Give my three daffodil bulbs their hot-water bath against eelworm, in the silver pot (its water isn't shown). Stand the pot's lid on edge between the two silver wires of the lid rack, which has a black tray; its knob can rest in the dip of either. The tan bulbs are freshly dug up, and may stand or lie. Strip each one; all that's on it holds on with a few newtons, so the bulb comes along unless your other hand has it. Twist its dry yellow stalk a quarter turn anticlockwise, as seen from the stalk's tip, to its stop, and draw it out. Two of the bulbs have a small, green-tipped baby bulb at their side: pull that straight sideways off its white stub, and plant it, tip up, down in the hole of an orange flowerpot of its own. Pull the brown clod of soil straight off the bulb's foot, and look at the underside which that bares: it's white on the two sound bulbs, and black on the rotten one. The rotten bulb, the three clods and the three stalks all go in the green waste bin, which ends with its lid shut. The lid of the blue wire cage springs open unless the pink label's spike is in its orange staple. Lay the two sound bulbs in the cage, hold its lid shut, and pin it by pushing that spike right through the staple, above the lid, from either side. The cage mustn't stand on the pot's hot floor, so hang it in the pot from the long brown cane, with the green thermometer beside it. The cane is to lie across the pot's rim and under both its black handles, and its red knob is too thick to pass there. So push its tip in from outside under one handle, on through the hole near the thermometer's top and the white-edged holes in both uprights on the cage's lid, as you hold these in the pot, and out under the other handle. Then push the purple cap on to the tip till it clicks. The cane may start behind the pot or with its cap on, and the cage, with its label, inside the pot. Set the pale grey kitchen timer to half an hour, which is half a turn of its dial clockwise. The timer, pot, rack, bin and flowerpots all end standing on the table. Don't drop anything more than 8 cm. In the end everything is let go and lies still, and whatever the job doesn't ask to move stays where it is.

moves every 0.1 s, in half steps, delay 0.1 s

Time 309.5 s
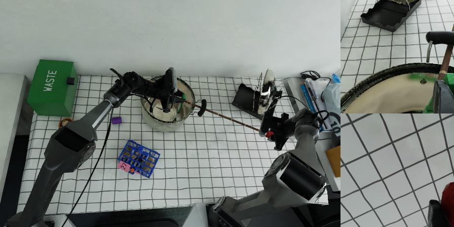C561 R631687330516597517528479594030 L538677360586550511506511401020

hold
hold
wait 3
L502500502
L504502504
L505500507
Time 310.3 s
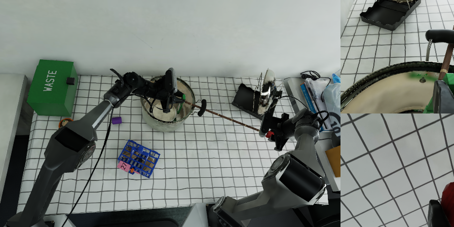C561 R631687329517597517528479594030 L538678360586550511506510401020

L505498508
L504496504
L502496500
L504498498
L508496497
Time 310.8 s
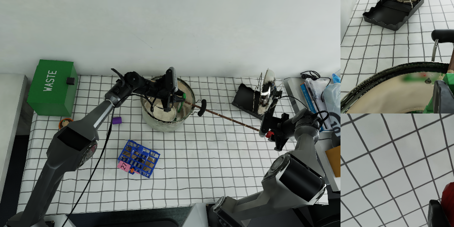C561 R631687329517597517528479594030 L538678362586550512507511401020

L515496493
L521496490
L525496486
L525498488
L519498492
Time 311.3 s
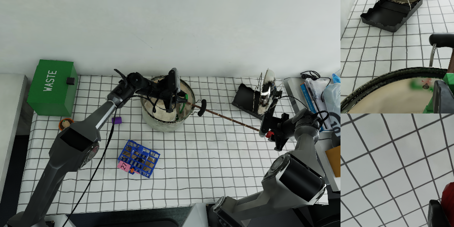C561 R631687329517597517528479594030 L541678361586550511506510401020

L516496495
L519496494
L519498494
L517498493
L514498495
